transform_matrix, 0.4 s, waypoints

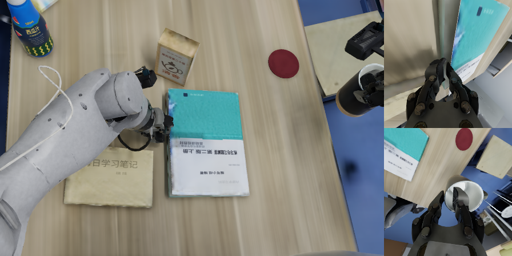R 399 -281 272, 29 10 -95, 53 -84 8, 20. L 417 90 42, -2 -47 -88, -2 -88 47, 0. Camera 168 184 859, 29 -18 -94, -12 -98 15
right matrix: 0.794 0.533 0.290 0.399 0.530 -0.842 0.098 -0.281 0.297 0.076 -0.952 0.272; gripper: 0.020
left matrix: 1.000 -0.024 -0.016 0.417 -0.028 -0.882 -0.470 0.090 -0.003 0.470 -0.883 0.042; gripper: 0.000

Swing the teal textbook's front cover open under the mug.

right matrix: 0.794 0.533 0.291 0.399 0.530 -0.842 0.097 -0.282 0.297 0.077 -0.952 0.272; gripper: 0.000
left matrix: 1.000 -0.017 -0.020 0.417 -0.026 -0.769 -0.639 0.071 -0.005 0.639 -0.769 0.094
